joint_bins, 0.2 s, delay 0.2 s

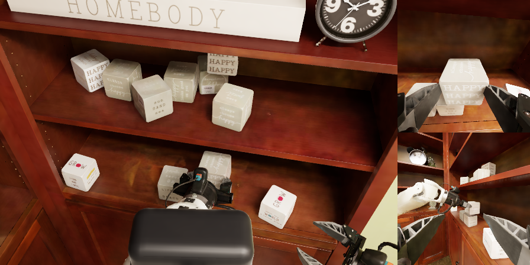R joints -134 -62 126 -114 47 -6 71, 279 -237 190, 58 81 9, 81 -58 0, 85. L joints 84 -84 -52 -117 -28 44 38, 478 -30 149, 88 -26 -39, -25 -97 6, 75. Camera -112 -11 889, 72 2 -70, 3 -100 0

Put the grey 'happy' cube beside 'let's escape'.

128 128 128 128 128 128 128 255 128 122 137 152 137 108 132 189
